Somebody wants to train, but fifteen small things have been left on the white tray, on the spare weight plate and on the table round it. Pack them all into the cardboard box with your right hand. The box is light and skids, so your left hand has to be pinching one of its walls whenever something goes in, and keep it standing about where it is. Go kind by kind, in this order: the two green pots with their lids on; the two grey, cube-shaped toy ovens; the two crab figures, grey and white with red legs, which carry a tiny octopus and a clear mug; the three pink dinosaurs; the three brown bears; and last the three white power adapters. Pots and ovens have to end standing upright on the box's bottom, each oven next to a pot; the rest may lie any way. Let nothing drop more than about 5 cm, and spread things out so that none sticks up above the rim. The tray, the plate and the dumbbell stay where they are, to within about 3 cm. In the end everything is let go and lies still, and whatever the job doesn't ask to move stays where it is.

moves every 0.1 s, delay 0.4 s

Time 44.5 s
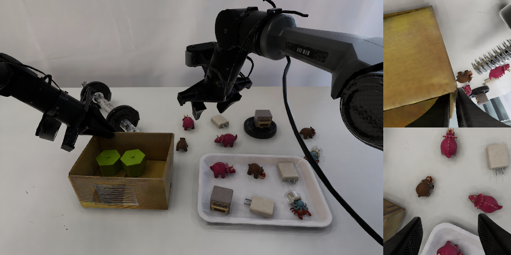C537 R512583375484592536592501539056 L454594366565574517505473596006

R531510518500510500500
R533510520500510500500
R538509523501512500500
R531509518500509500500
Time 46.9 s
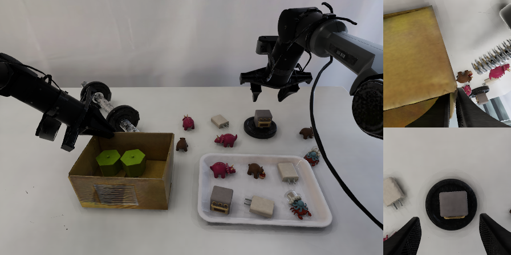C537 R549587396499591541600501500059 L454594366565574517505473596006

R502502500
hold
hold
hold
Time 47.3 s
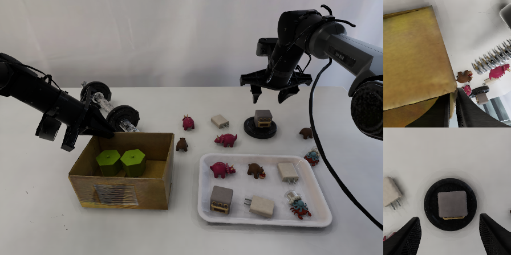C537 R550588396499592540600501499059 L454594366565574517505473596006

R500509503
R500518506
R500527509
R501529512
R501525511
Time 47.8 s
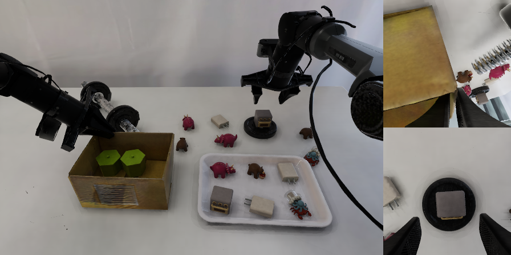C537 R550589396500592540600501499059 L454594366565574517505473596006

R501520510502499500500
R500515509
R499511509503499501500
R499509508
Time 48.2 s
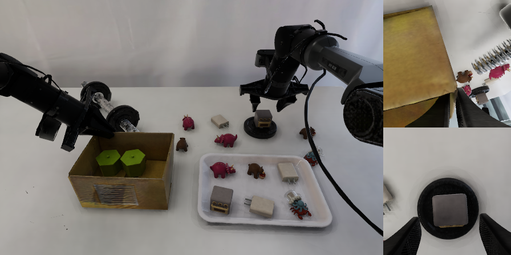C537 R550597397500593538600501499059 L454594366565574517505473596006

R499508506
R499505505
R498502504
R498501503501499500495
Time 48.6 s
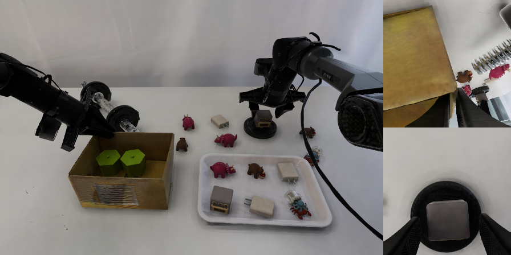C537 R551603399500592538600501498059 L454594366565574517505473596006

R498501503501499500495
R498500503501499501492
R498499502501499501492
R498498502501499501492
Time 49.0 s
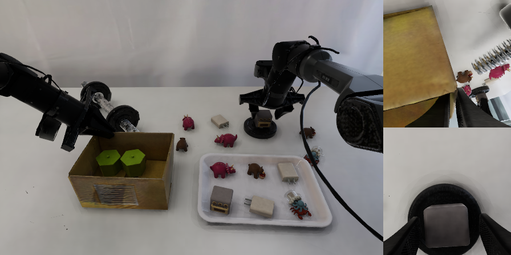C537 R551604400500592539600501498059 L454594366565574517505473596006

R499498502501500500492
R499498502501500500492
R499499501501500500492
R499500500500500500492
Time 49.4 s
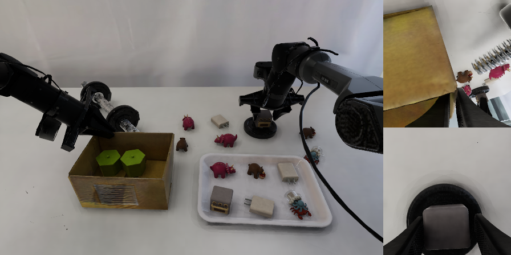C537 R551605400500592539600500499049 L454594366565574517505473596006

R499501500500500500492
R500501499500500500495
R500500499500500500495
R500496499500500500506
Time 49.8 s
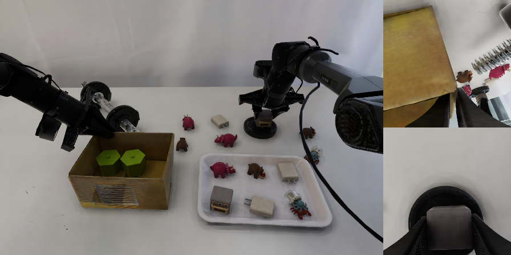C537 R551604401500592540600501500040 L454594366565574517505473596006

R500492499
R500492499
R500493498
R500495498
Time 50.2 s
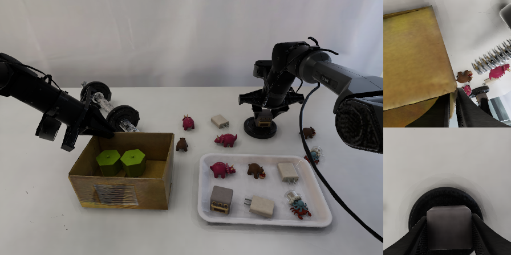C537 R551604401500592540600501500040 L454594366565574517505473596006

R500496498
R500496498
R500495498
R500496498
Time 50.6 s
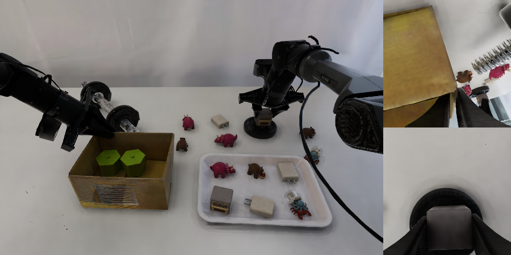C537 R551603401499591540600501500040 L454594366565574517505473596006

R500496499
R500496500
R500498500
hold
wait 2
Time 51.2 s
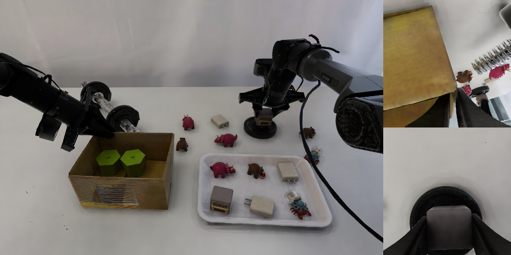C537 R551603400500592540600501500040 L454594366565574517505473596006

R498487496
R496475491
R484472485499499502500
R473476480498499503500
R466483476497499503500
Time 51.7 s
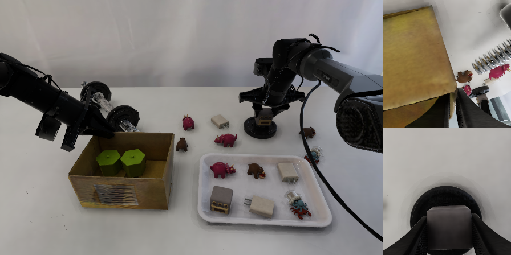C537 R551602400500592540600501500040 L454594366565574517505473596006

R473494481497499502500
R471497482497498502500
R469498481497498503500
R465497478496499503500
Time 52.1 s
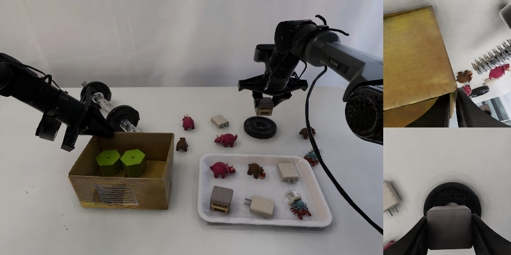C537 R547592397498591541600502500040 L454594366565574517505473596006

R473498482497499502500
R471497482497499502500
R467497480497498503500
R464496477496499503500
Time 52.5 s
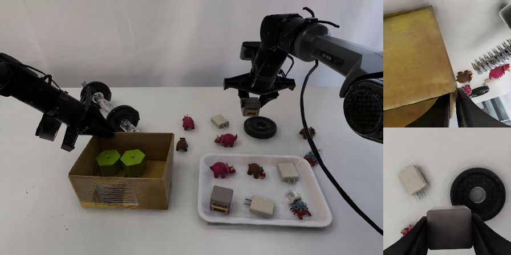C537 R537589391495592539600505502040 L454594366565574517505473596006

R472498482497499502500
R472498481497499502500
R469498480497499503500
R465496477496499503500
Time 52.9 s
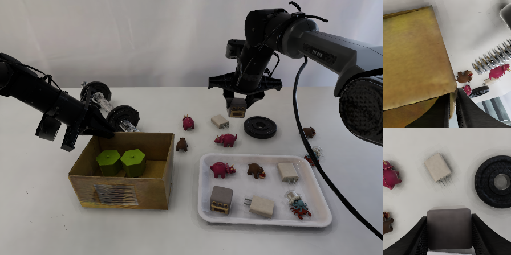C537 R525585385491592537600508504040 L454594366565574517505473596006

R472498482497499502500
R471499482497499502500
R467497481498498503500
R463494479499498504500
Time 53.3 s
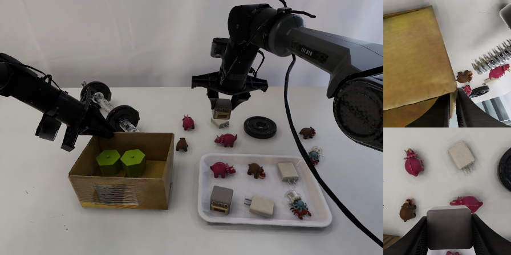C537 R517583380488593536599511505040 L454594366565574517505473596006

R471495484499499503500
R470496483499499503500
R468498482499499503500
R463499479498499503500
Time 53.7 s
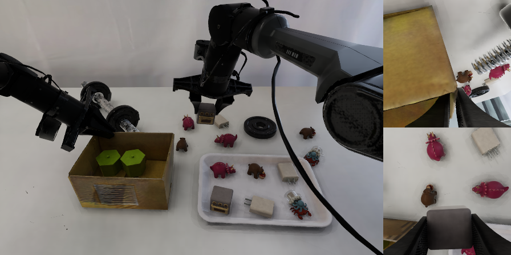C537 R505582373484593533599514506040 L454594366565574517505473596006

R472499484499499503500
R470500484499498503500
R467504482499498503500
R463504481499499504500
